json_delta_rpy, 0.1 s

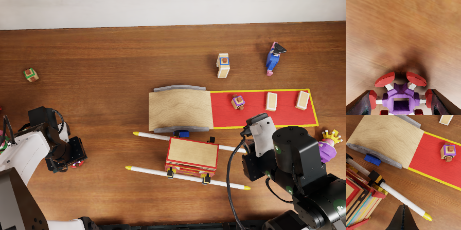R 214 -155 206, 61 26 -75, 39 -92 0, 0. L 231 334 18, 2 1 -100, 40 -92 0, 55. Camera 66 30 793, 36 -1 -93, -3 -100 0

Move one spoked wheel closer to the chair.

{"left": {"position": {"x": 0.4, "y": 0.5, "z": -0.8}, "grip": 0.15}}
